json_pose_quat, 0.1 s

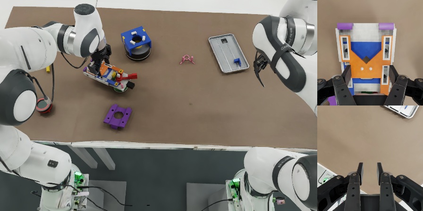R 383 -384 248, 0 0 -100, 63 -77 0, 28. L 470 266 81, -2 0 -100, 91 -42 -2, 70. Camera -181 9 1031, 44 0 -90, 3 -100 2
{"right": {"position": [0.383, -0.384, 0.248], "rotation": [0.001, -0.942, -0.337, 0.000], "gripper": 0.028}, "left": {"position": [0.470, 0.266, 0.081], "rotation": [0.003, -0.842, -0.540, 0.009], "gripper": 0.070}}

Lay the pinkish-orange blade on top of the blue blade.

{"right": {"gripper": 0.029}, "left": {"position": [0.470, 0.266, 0.079], "rotation": [-0.001, -0.842, -0.540, 0.005], "gripper": 0.030}}
